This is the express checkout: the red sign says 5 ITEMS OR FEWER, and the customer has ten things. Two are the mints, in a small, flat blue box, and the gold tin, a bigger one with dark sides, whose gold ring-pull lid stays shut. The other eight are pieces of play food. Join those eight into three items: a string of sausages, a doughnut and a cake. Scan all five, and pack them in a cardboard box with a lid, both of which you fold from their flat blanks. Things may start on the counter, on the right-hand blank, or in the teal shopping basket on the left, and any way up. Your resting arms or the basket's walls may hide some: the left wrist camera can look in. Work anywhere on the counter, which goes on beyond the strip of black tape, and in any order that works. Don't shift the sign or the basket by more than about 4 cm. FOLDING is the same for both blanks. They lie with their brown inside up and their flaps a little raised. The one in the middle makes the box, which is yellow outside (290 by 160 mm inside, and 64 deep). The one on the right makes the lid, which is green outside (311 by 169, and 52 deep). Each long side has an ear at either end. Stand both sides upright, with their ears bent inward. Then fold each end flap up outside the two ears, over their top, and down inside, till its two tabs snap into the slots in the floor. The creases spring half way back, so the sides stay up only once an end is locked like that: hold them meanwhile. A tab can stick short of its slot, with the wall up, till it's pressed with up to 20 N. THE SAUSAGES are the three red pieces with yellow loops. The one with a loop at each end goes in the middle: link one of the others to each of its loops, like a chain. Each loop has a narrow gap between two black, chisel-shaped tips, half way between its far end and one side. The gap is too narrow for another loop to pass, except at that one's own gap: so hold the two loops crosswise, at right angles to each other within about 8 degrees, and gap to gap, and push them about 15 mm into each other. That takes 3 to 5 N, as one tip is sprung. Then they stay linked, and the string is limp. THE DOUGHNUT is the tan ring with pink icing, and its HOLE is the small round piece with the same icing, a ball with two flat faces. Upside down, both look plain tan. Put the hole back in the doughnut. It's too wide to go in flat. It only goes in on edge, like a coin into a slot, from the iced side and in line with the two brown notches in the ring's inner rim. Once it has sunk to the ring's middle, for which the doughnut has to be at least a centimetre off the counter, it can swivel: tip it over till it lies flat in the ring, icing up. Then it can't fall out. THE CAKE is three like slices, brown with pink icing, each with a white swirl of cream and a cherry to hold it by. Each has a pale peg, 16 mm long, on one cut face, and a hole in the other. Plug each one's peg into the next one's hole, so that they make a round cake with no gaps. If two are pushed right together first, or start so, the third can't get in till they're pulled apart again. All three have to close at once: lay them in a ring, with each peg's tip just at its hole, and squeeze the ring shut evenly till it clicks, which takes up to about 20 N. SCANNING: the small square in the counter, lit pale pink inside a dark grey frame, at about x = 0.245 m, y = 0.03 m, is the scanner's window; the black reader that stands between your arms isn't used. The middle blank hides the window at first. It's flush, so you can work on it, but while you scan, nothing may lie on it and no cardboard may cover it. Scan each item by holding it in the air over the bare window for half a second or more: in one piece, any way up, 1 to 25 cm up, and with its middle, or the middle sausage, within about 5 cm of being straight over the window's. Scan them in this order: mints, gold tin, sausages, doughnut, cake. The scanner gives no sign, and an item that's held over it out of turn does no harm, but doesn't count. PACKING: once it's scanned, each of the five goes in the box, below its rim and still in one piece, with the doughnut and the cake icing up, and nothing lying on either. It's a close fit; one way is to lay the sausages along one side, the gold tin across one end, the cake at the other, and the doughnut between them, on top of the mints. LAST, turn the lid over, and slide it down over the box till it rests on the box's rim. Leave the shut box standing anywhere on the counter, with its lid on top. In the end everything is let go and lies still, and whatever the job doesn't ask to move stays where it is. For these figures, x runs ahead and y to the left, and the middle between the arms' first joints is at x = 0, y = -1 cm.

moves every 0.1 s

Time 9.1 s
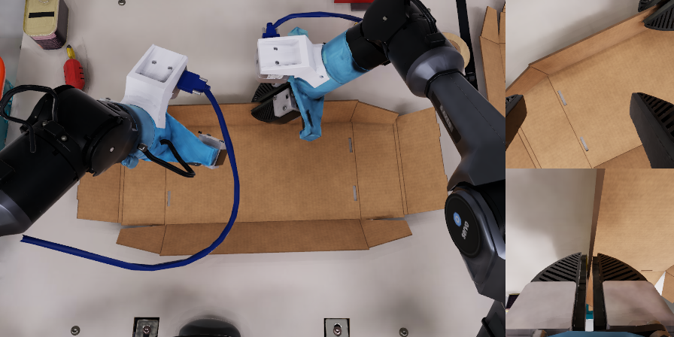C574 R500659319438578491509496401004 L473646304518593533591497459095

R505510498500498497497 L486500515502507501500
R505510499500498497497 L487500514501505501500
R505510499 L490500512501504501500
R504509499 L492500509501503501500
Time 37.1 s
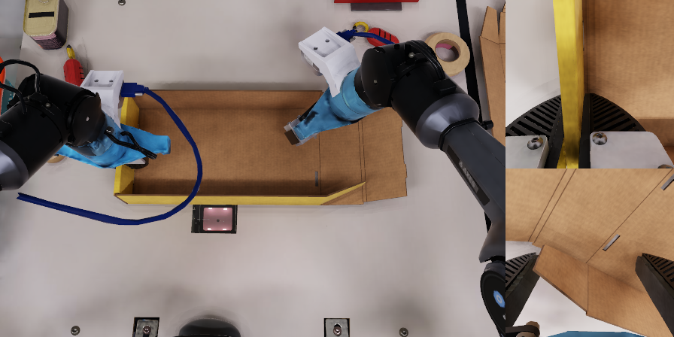C574 R527665318484597520419498442095 L451665299501600508600499499011

R489486474504500502500
R485483473505500502500
R478483477505500503500
R474483480505500503500
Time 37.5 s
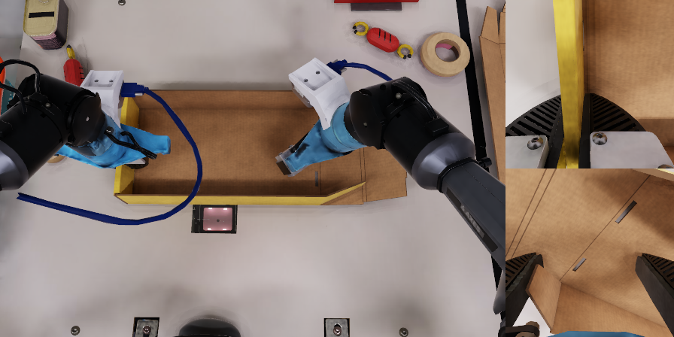C574 R523665305484597519419498442096 L451665299501600508600499499010

R480484490505500503500
R488484499504501503500
R498472507505501503500
R503460510506500504500
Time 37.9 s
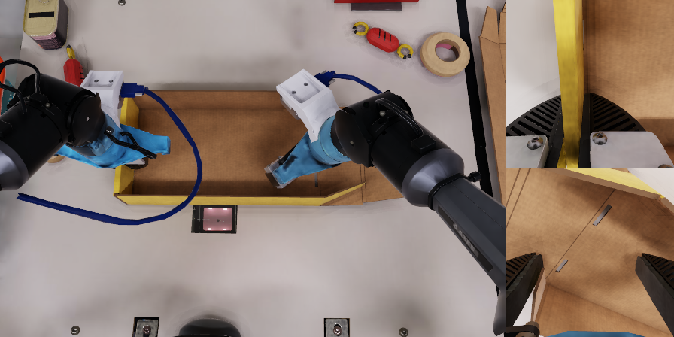C574 R521664302484597520419498442096 L451665299501600507600499499011

R506450512507500504500
R508446513507500504500
R506458495506499504500
R504471476504499503500
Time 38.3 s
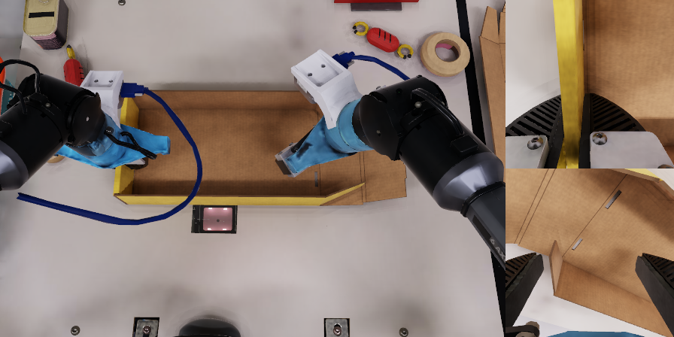C574 R524654303483595525418500442096 L451665299501600507600499499011

R502481463502499503500
R500487470502499503500
R499487469502499503500
R499487467503499503500
